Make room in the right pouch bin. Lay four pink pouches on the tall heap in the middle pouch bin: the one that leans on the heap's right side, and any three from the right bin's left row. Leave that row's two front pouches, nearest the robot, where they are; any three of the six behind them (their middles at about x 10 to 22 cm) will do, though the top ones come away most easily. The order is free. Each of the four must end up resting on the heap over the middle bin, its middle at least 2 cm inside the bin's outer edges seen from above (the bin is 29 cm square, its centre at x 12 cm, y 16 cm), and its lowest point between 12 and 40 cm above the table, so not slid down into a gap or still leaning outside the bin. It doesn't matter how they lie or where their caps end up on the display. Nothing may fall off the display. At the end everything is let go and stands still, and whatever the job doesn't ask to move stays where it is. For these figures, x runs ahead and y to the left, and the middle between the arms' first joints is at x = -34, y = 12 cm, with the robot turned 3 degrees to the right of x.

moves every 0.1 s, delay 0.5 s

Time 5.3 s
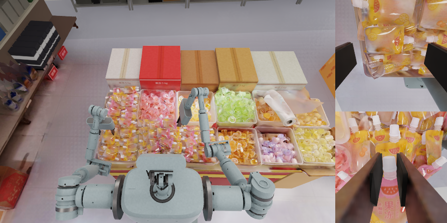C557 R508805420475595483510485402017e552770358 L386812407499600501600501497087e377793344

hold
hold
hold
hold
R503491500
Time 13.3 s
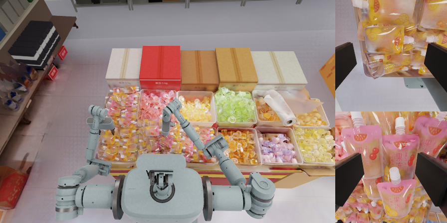C557 R491797408495598518493518402065e553773357 L386812407499600501600501497087e377793344

R552534504496506501487
R546544504497504501488
R535548502497503501493
R525548501498503501500e512519474
R515537499498503500500e504514480
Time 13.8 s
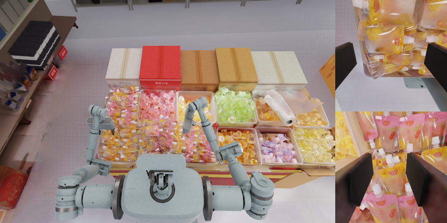C557 R525803412495599511481510402040e572782354 L386812407499600501600501497087e377793344

R508524497
R504511499
R501503499
hold
hold
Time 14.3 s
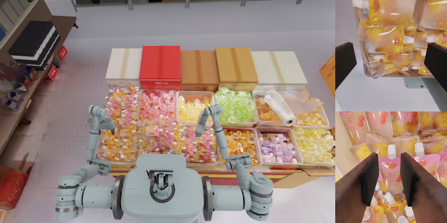C557 R545826413494600507474505404027e586792343 L386812407499600501600501497087e377793344

R500508500
R499516500
R499521500
R498524500
R499519499499500500494
R500512499499500500494
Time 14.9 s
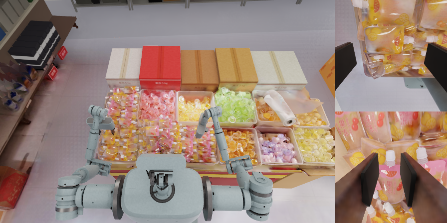C557 R545830413493600507473505404027e586794340 L386812407499600501600501497087e377793344

R499505500500500500487
R499500500500500500488
R500500500500500500491
R500500500500500500494
R500500500500500500495
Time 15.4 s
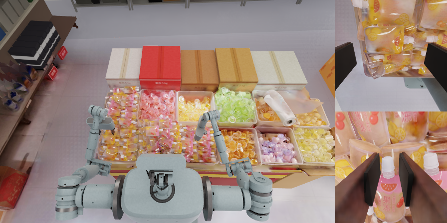C557 R544840413493600506473504404022e586796337 L386812407499600501600501497087e377793344

R500500500500500500504
R506496497
R510493494
R514483492
R517474490
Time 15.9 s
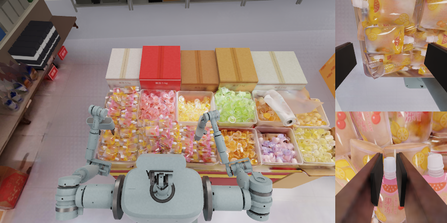C557 R544840414493600507473505404016e586796337 L386812407499600501600501497087e377793344

R511463493
R505453498
R501461500
R500473500
R500487501
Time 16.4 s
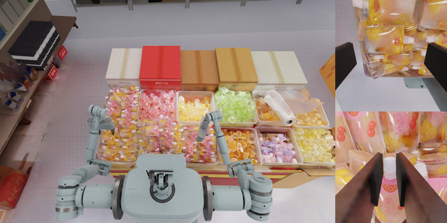C557 R549836409493600505473503404016e589796336 L386812407499600501600501497087e377793344

R500497502e495500501
Re495501499
hold
hold
hold
